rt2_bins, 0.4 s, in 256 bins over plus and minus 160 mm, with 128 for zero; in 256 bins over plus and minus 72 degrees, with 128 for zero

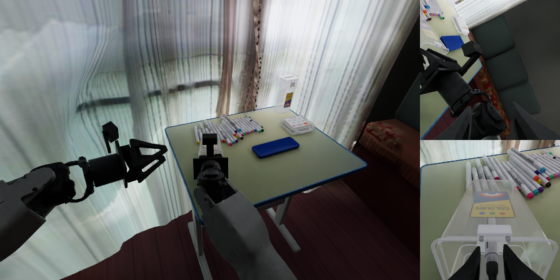R 668 63 65, 91 1 -41, 2 -100 1, 23. L 518 177 220, 52 -85 -11, -30 -30 90, 40. Base. Camera 154 61 536, 80 0 -60, 0 -100 -1

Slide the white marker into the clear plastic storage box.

0 112 127 146 130 124 130 190 128 128 128 128 128 128 141 128 128 128
